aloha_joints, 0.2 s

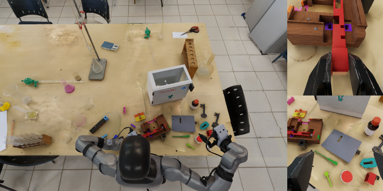R joints 41 -68 -83 -6 40 49 86, 168 -342 251, 68 42 -61, 51 -86 -2, 80. L joints -66 70 -113 -35 -56 -9 22, 175 4 32, 34 -79 -51, -90 -43 7, 20. Camera -12 -25 1024, 44 1 -90, 0 -100 -1
[-1.147, 1.216, -1.977, -0.619, -0.970, -0.153, 0.377, 0.25, 0.715, -1.191, -1.451, -0.108, 0.700, 0.861, 1.493, 1.00]

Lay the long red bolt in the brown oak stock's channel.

[-1.115, 1.198, -1.984, -0.601, -0.901, -0.166, 0.428, 0.09, 0.715, -1.191, -1.451, -0.108, 0.700, 0.861, 1.493, 1.00]
